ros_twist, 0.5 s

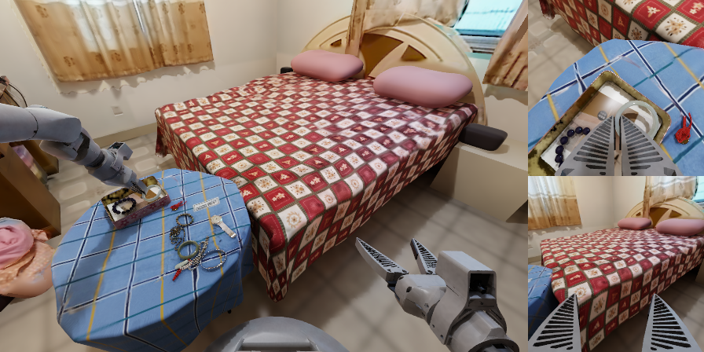R 338 -250 180, 93 2 -36, 0 -100 -4, 119. L 660 510 56, 41 -6 -91, -15 -99 0, 8. Base. Camera 46 26 613, 79 1 -62, 1 -100 -1

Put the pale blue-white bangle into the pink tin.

right_twist: {linear: {x: 0.000, y: 0.000, z: 0.000}, angular: {x: 0.00, y: 0.00, z: 0.00}}
right_gripper: {position: 0.119}
left_twist: {linear: {x: -0.002, y: 0.003, z: -0.046}, angular: {x: 0.01, y: 0.00, z: 0.00}}
left_gripper: {position: 0.003}
cmd_vel: {linear: {x: 0.000, y: 0.000}, angular: {z: 0.000}}
